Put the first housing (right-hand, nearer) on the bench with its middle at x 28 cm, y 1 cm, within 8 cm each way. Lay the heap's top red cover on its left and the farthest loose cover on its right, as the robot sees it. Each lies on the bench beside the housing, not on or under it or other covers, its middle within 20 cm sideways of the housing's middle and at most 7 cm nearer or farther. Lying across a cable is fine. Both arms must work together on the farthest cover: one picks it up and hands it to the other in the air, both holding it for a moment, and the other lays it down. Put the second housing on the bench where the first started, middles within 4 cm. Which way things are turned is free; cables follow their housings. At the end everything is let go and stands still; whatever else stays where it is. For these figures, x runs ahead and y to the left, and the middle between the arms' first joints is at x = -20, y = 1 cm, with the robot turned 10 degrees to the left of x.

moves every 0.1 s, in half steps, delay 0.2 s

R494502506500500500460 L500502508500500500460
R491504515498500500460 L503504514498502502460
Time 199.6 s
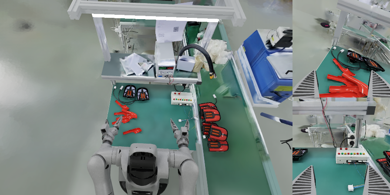C559 R569797384505536593600501495119e539755224 L440802391506539592594468507119e445756229

R482510529496498500460 L504508528496502504460e451544525
R474508542496498498460 L504508540496502506460e436560538
R467508552498496498460 L513506553498506506460
R463508560498496498476 L511510559496506504479
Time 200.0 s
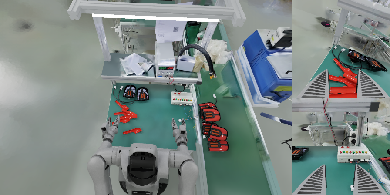C559 R566799388504538592600501495056e540761227 L439804395506541591595469508053e441762233

R465512560496498498492 L512508561496506504494
R467508558496498498500 L511506559496506506500e463572582
R467508560496496498500 L510508562496504506500e461564586
R466510562496496498500 L510508564496504506500
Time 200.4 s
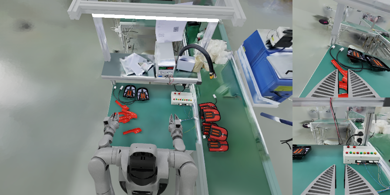C559 R558802398502542591600501497020e543776239 L441807406507545589596473506020e434777246

R464510564496498498500 L512508563496506506500
R464510564496498500500 L512508563496506506500
R468510562496498500500 L512508561496506504500
R469510560496498498500 L510506560496504504500
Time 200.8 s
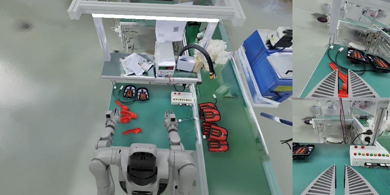C559 R550806409500546589600500500020e543788256 L442809417507548587597478504020e430789264

R467510560496498498500 L510508560496504506500
R466510562496498498500 L510510562496504506500e475518584
R467510560494498500500 L502510560496504508500e473512580
R469510558494498500500 L505508558496506506500
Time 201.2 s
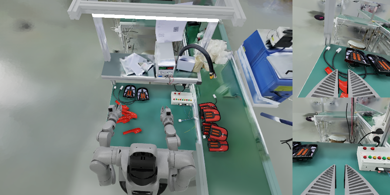C559 R542809420498549587600500502020e540794272 L445812429508551585598481502020e428795281

R465510560496498500500 L505510558496504506500
R463510560496498498500 L506510560494504506500
R465512558496498498500 L502510560494502508500
R467510558496498500500 L501508558496502508500e476492572
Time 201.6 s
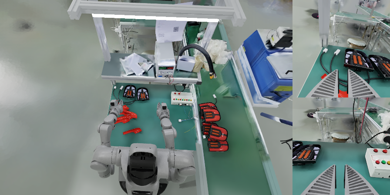C559 R535812431496553585600501504020e537796287 L447815440509554583599485499020e424797296

R465512558494498500500 L501510558496504508500e472488568
R461510560494496498500 L502510562496504508500
R460510562494496498500 L504508564496504506500
R462510562 L502510562494504506500
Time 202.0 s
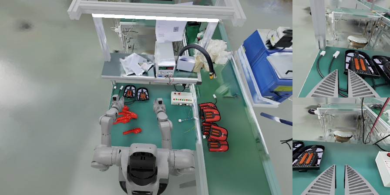C559 R528816442495556582600501506020e533795299 L448817451509558581599490497020e421795310

R461510558496498500500 L502510560494504506500
R463508556494498500500 L501508558496504506500e476472564
R467506556496498500500 L501508554496502506500e473470560
R471506550496498500500e497482552 L497504550496502506500
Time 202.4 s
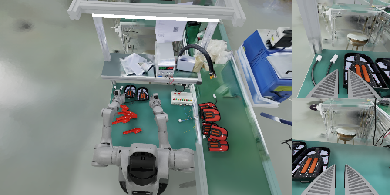C559 R520820453493560580600501508020e529792311 L450820463509561579600493494020e420792324

R476504541e503486544 L498502542498502506500
R484500535498498498500 L502500532
R486502527 L499500524500502502500
R487500521 L497500518e483482521
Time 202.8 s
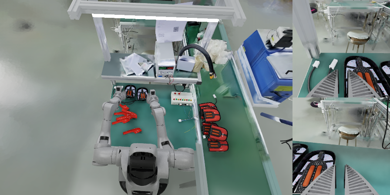C559 R514822462492562578600501509020e528789320 L450822471508563577600497492020e416787333

R489500517 L497500514498500502500
R491500515498500500500 L495500512
R491500513e509496519 L501500510
R491500513e515498517 L502504508e483486511
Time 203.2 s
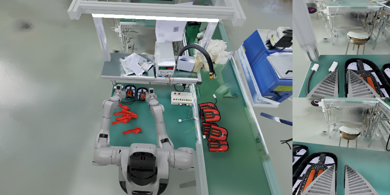C559 R512823466492563577599500510020e527787324 L450822475508564577600498492020e415785337

R499500514 L502502508500502502500e479484511
R497500512 L491500511
R492498508500498500500 L496500508
R494498504
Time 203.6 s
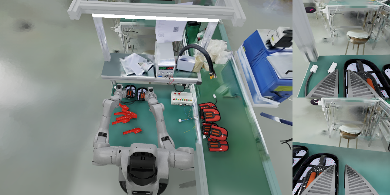C559 R511824468492564577600500510020e528786327 L451823476508564576600499491020e413783339

R496498502 Le492494504
R496500500 Le492494504
R494500500 L496498500
R494500500
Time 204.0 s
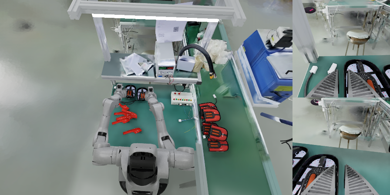C559 R511823469492564577599500510020e529786328 L451823477508564576600499491020e412782339

hold
hold
hold
hold
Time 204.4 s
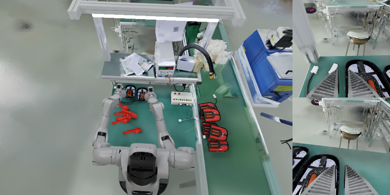C559 R510823469492564577599500511020e529786328 L450823477508564576600499491020e411782339

hold
R500504500 L502506502
R498510502 L502510504
R498520508 L503520510
